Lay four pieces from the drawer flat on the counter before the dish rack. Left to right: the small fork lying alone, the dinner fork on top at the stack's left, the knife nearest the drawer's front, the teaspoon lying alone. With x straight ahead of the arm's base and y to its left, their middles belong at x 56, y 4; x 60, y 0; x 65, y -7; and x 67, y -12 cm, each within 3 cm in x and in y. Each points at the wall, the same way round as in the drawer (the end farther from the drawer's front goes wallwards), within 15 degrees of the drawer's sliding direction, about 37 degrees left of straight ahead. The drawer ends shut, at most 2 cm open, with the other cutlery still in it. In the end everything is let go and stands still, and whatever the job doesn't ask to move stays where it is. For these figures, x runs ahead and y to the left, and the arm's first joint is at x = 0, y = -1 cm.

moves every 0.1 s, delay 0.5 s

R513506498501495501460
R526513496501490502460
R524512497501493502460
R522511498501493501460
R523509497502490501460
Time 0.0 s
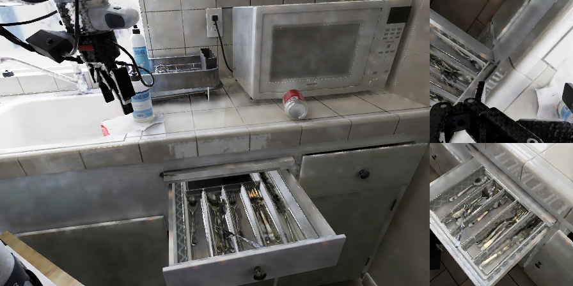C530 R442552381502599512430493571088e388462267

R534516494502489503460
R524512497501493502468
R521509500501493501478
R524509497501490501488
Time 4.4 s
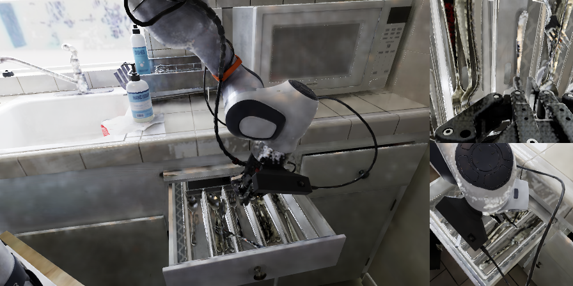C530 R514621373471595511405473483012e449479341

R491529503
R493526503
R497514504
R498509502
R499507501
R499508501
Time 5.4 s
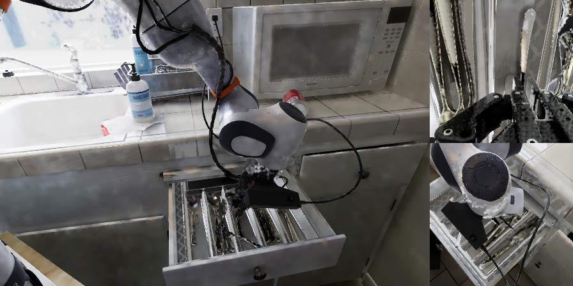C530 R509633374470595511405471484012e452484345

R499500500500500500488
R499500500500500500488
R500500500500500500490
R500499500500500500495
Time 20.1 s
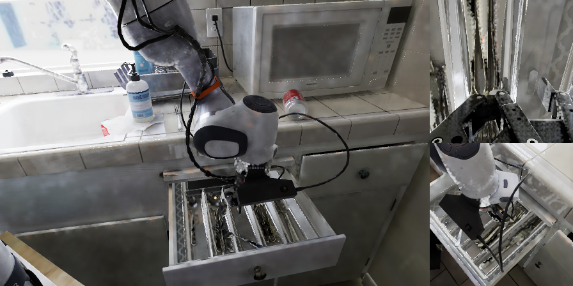C530 R517631376497599514401499484040e449479341

R509498501
R508499501
R507500501
R508501501
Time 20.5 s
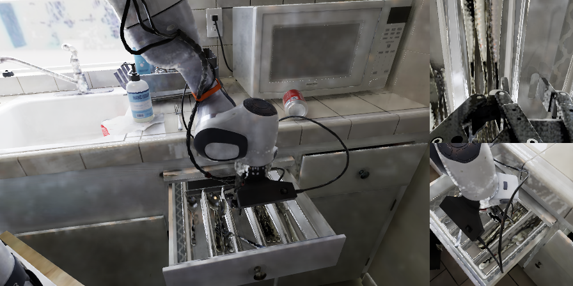C530 R517632376497599514401499484040e450480341

R508500501
R505500500
R502500500
R500493499
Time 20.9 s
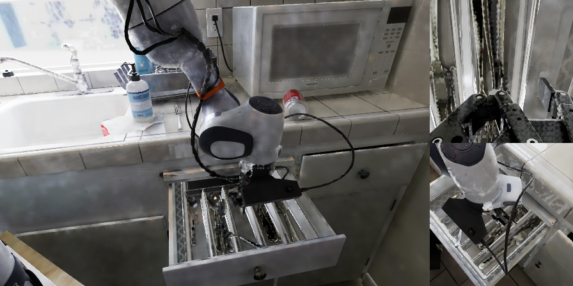C530 R520631376497599514401499484040e451480341

R499486499
R500481500
R499483499
R506492500499500497471
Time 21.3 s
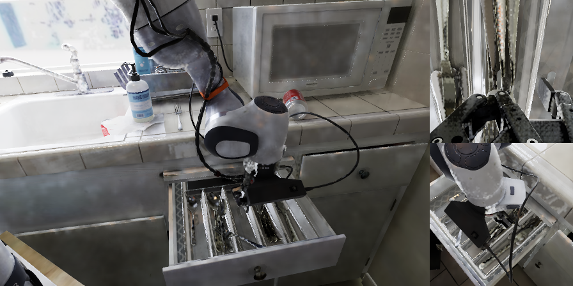C530 R522631377497599514401499484040e451480341

R509498500499500495471
R509501501499500495474
R505501500499500497484
R506500500499500497495
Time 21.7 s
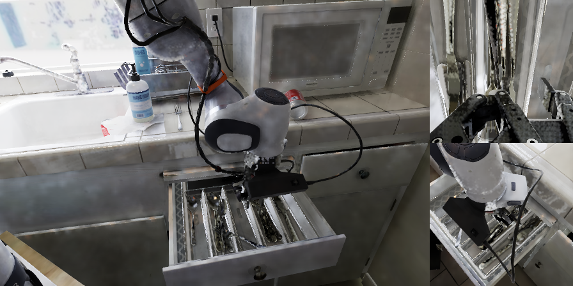C530 R522626377497599514401499484040e450479340

R507499501499500497500
R508500501499500497500
R508500501499500497500
R506500500
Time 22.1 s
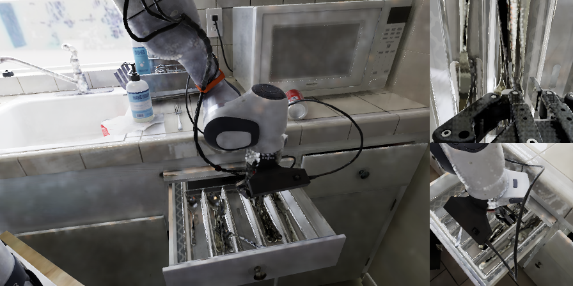C530 R525625377502599513401505483013e449478340

R503500500
hold
hold
hold
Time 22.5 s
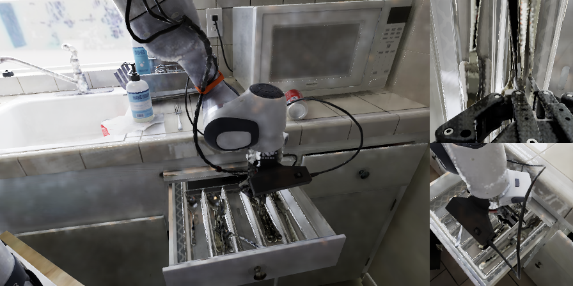C530 R529625378507599512402509483011e449479341

hold
R500503500500496499500
R500506500500493499500
R500509500501492500500
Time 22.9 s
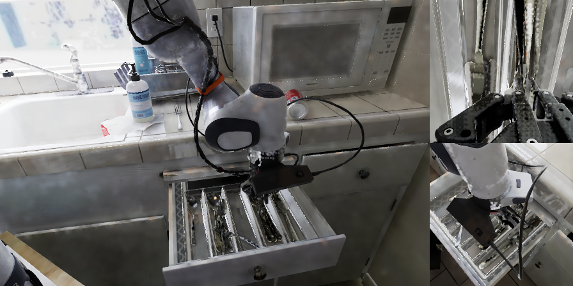C530 R529625378508599512402510483011e450480342

R501509500501492500500
R502507501501495500500
R501506502500497500500
R500507502
R501507501
R501505500
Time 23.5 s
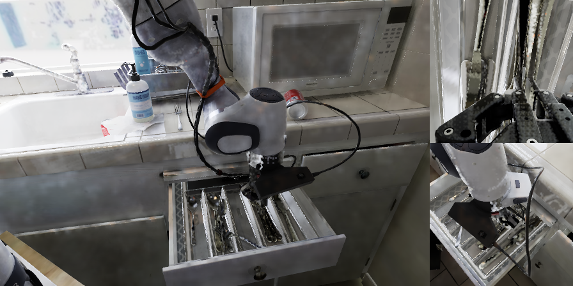C530 R529628378507599512404510474011e451481342

R501501501
hold
hold
R500501501501500500489
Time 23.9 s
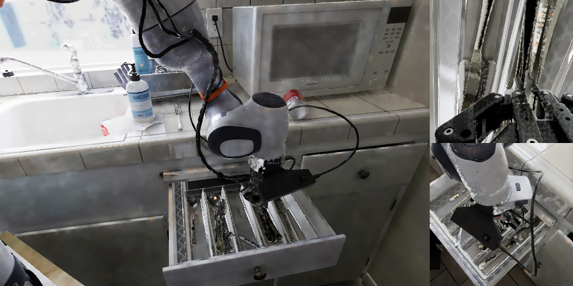C530 R529631378506599512405509470011e453482342

R500501501501500500489
R500501500500500500491
hold
hold
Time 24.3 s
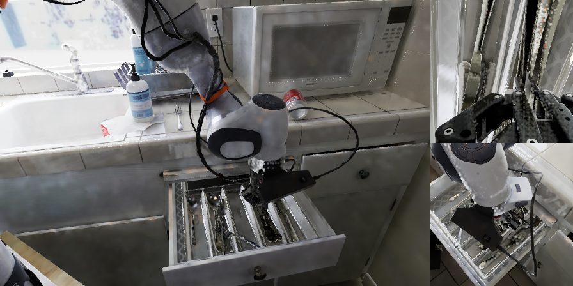C530 R529631378506599512405510470011e453483342

hold
hold
hold
hold
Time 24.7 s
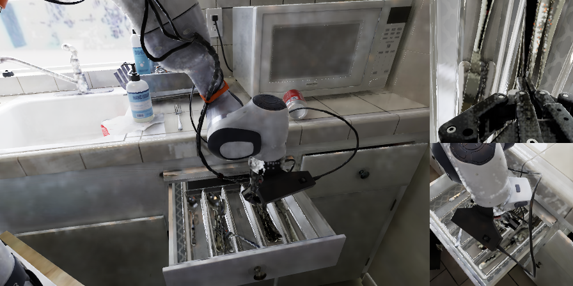C530 R529631378506599513405509470004e453482341

hold
R500489498
R500479497
R500463489496500498496
R500457482491501497496
R499461468491501497496
R502466460495501498496
R504460461
R502450475499500501496
R496452497
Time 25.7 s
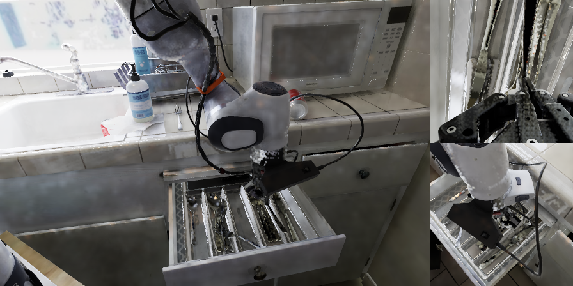C530 R531620374509599507405510469004e448476338

R495463500
R497484500
R498495499
R498501499
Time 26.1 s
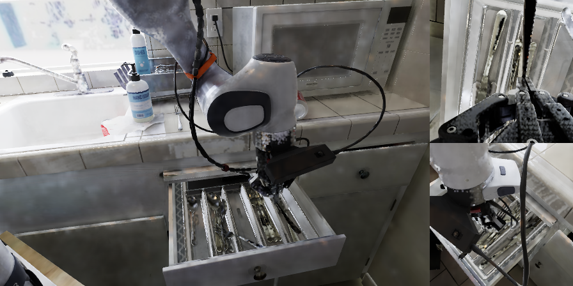C530 R533603361511599502406511469004e440467331

hold
hold
hold
hold
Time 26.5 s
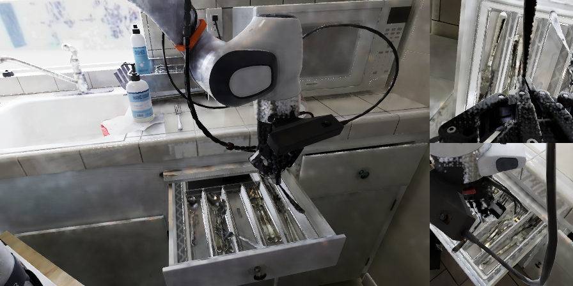C530 R532593361510599501406510469004e435462325

hold
hold
hold
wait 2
R494485499501502500496
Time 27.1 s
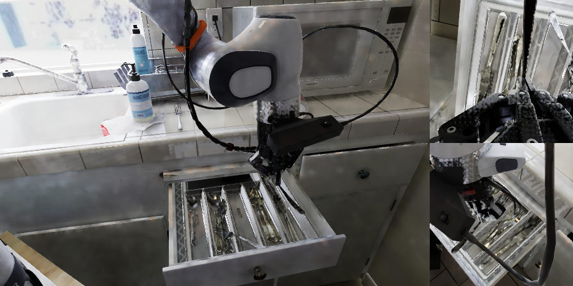C530 R532594361510599501405510469004e435462325

R488470498502504500496
R481452496502507501496
R479447495502508501496
R476450503502508501496
R472454511503509501496
R473472520502506500496
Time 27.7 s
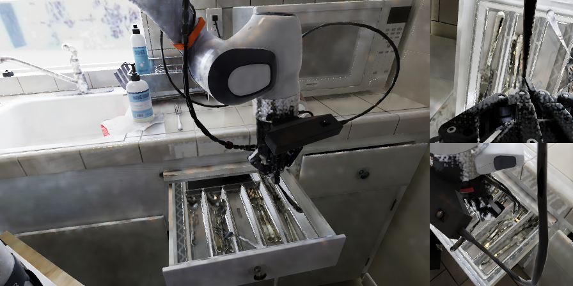C530 R530590361510599503405511471004e433461321

R478486525
R481497528
R489497519
R491497518
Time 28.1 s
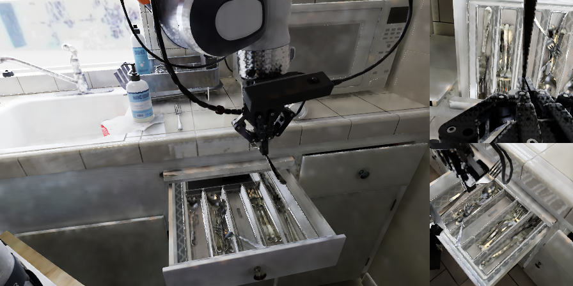C530 R520567363509599507402510485004e422455303

R488500522
R481501533
R488502523
R491501520
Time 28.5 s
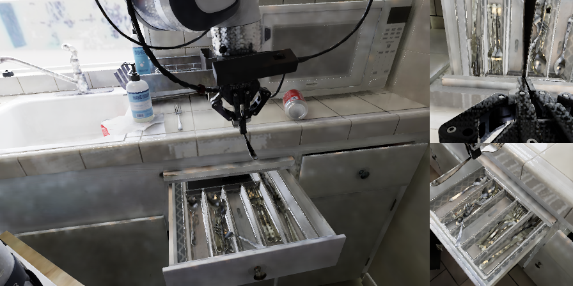C530 R512563372509599507401510487004e419454299

R489500524
R482501535
R489503523
R491501520
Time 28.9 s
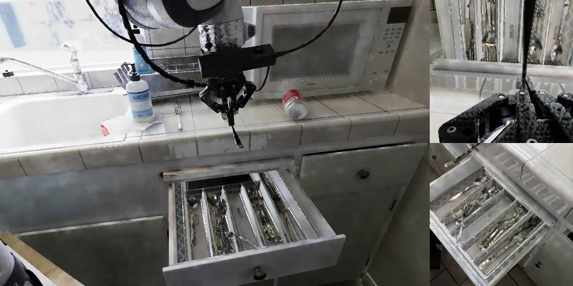C530 R506563382510599507401510486004e418454301

R488500524
R481501535
R488503523
R491501520
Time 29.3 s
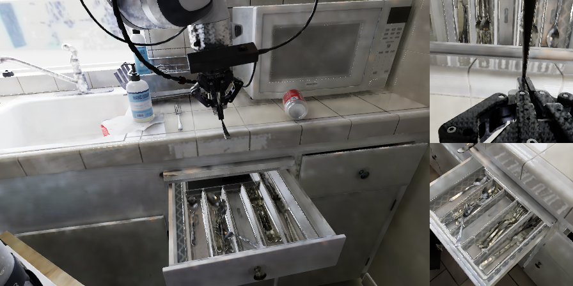C530 R500563392510599507401510486004e419454306

R488499524
R481501534
R488503523
R491501520
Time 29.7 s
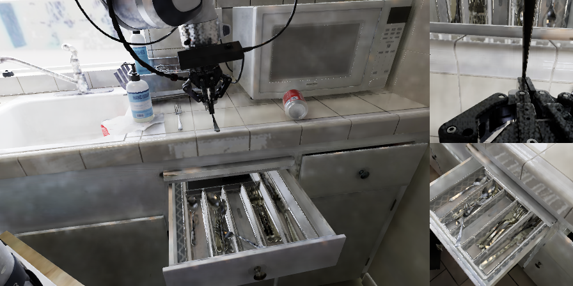C530 R493564404510599507401511486004e419455311

R488499524
R481501535
R488504524
R492510518
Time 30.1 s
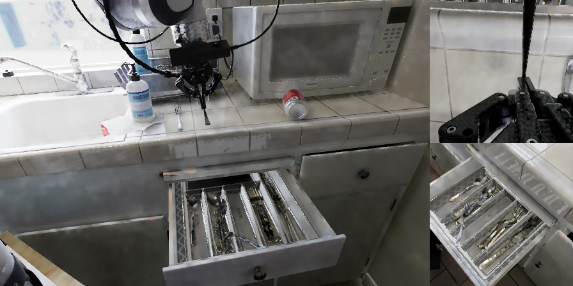C530 R488564414510599507401511486004e419456316

R490516519
R490515520
R496518513
R502517503
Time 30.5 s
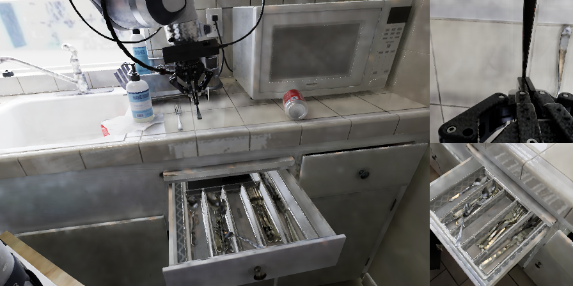C530 R482565424510599507401511486004e419457322

R501517501
R500515503
R501505502
hold
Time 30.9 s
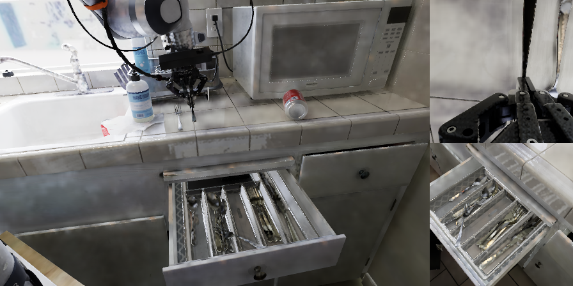C530 R479570430510599507401511487004e420459328

R500501501500499500514
R500501501500499500511
R500501501500500500510
hold
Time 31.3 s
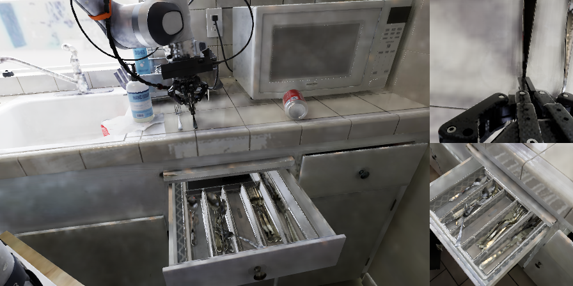C530 R479576430510599507401511487004e420460331

hold
hold
hold
hold
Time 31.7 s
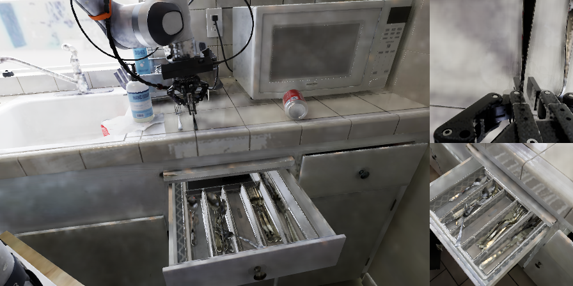C530 R479576430510599507402511486015e420460331

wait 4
R501487497
R501474494
R502467484
R503471476
R503487483
R500497493
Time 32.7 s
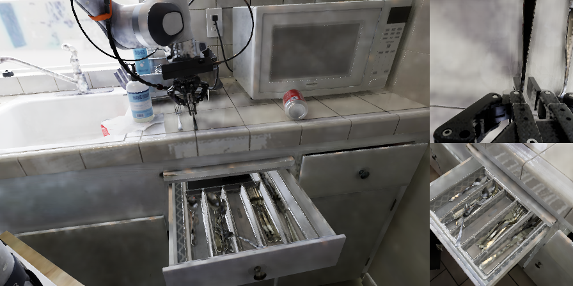C530 R479575430510599507402511486014e420460330

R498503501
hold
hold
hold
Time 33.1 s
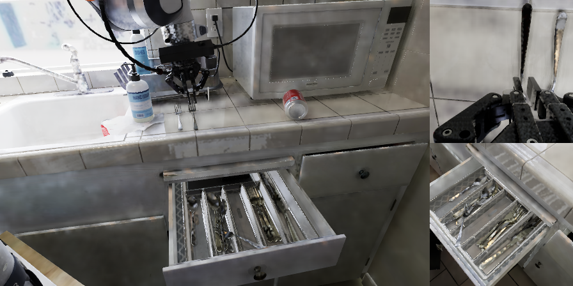C530 R480564425510599507401511487014e419457323

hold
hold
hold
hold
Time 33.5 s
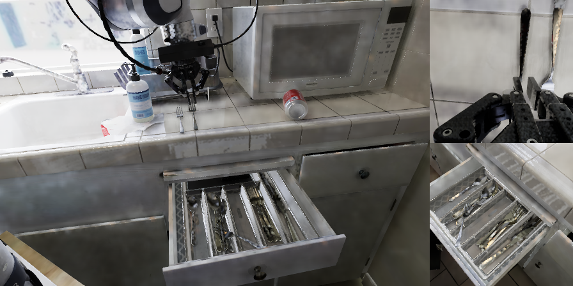C530 R480564424510599507401511486014e419457322

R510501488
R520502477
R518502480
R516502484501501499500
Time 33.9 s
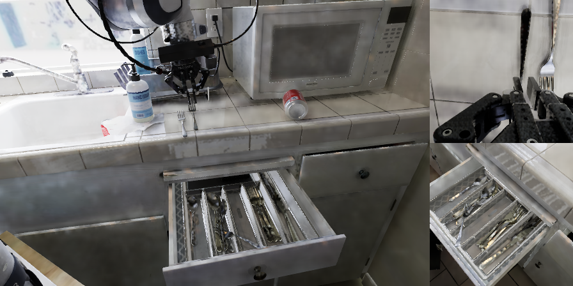C530 R480564424510599507402511486014e419457321

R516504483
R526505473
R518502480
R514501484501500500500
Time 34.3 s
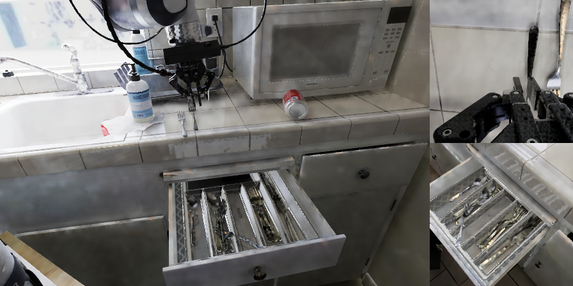C530 R485565418510599506401511487014e419457320

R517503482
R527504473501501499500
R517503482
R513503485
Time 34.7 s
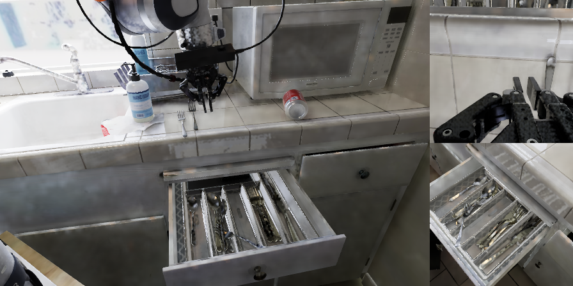C530 R494566408511599506401512488014e420456316

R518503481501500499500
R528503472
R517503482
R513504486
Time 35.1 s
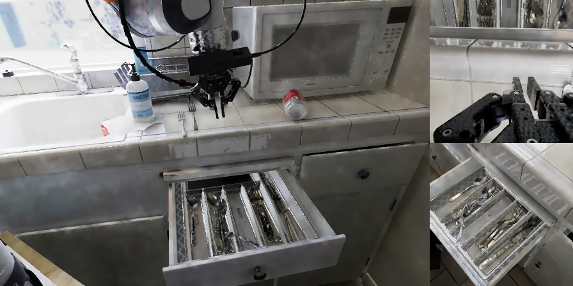C530 R501567401512599507401512489014e421456314

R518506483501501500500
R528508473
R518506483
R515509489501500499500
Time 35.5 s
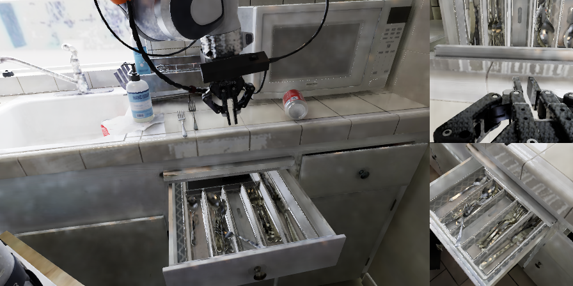C530 R509568391513599507401513490014e422455312

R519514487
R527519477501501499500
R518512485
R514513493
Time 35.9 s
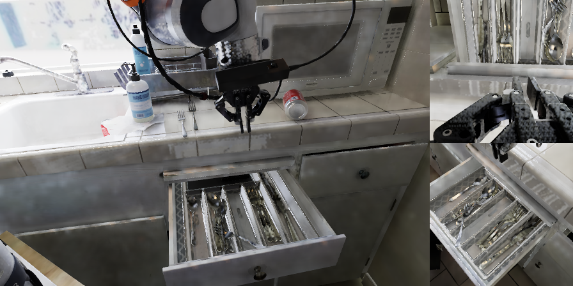C530 R517570383513599508401513491014e424456312

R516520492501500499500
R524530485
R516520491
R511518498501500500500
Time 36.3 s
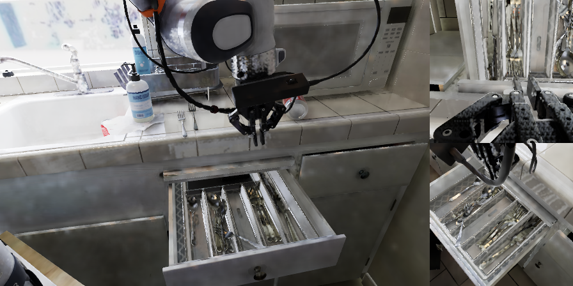C530 R524575376514599508401515492014e427457315

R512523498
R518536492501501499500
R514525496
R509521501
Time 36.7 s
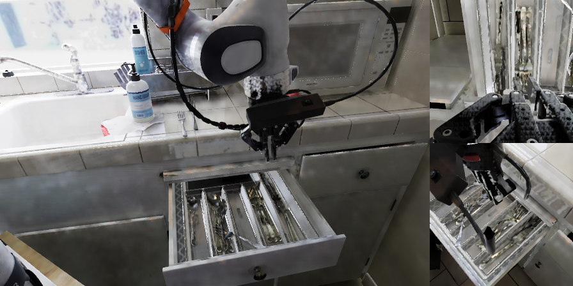C530 R531585371515599508402516493014e432460321

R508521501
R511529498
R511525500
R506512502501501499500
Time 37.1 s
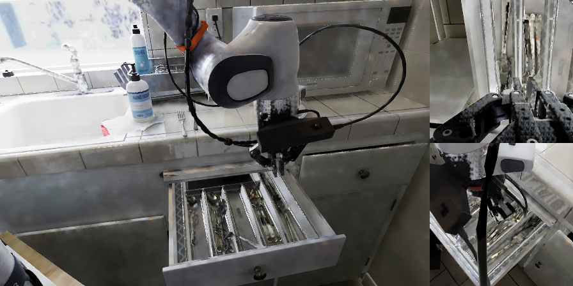C530 R536596369516598509402517494014e438464327

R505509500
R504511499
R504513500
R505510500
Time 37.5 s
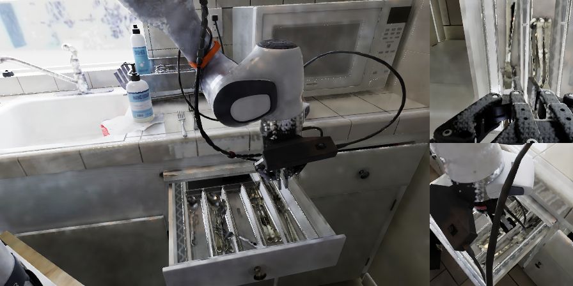C530 R539604368516598509402516494014e443468331

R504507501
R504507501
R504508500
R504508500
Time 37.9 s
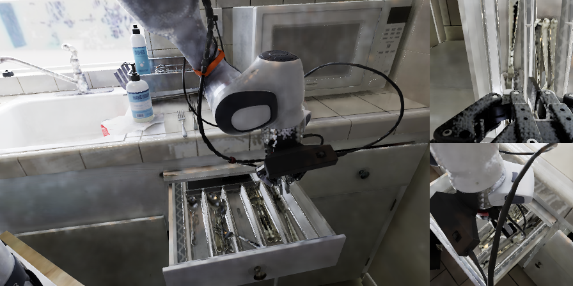C530 R540608368516598509402517495014e446471332

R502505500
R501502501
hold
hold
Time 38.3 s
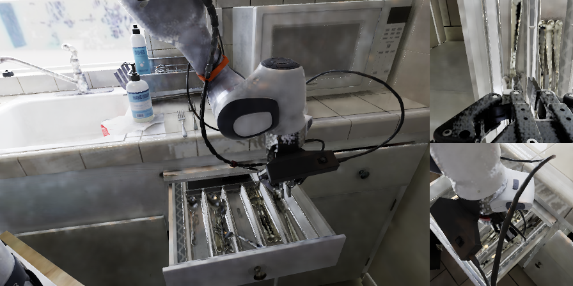C530 R541611368516598509402517495014e448473334

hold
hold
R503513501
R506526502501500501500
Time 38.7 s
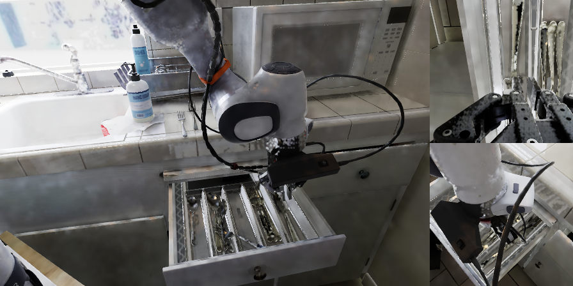C530 R542612368516598509402517495014e449474334

R508538503
R509538504500500501500
R505520504
R504515503
R504516502
R504520502
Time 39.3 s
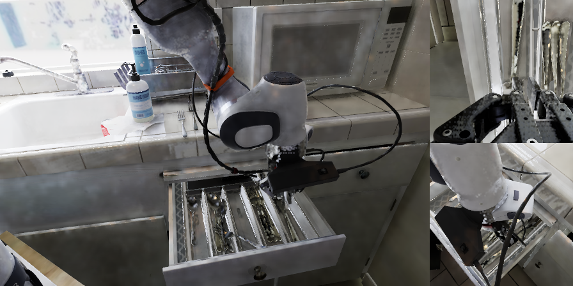C530 R543621368515598510401516495014e453478336

R504517502
R502508503
R501506501
R502505500
